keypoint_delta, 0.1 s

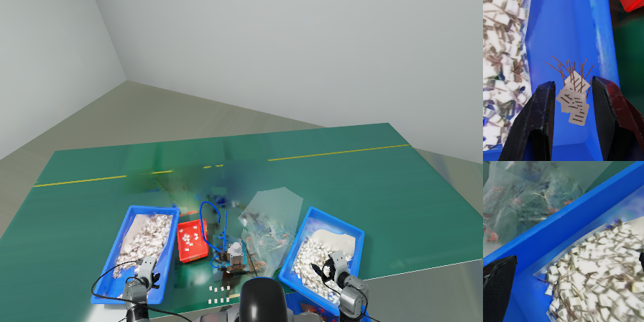R 345 897 273, -36 59 72, 92 9 38, 82. L -343 993 239, 8 87 49, 99 -2 -14, 22. Camera 1094, 2 74 67, 100 -2 0

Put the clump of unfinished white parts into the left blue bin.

R500500500 L486507504475501504518500497
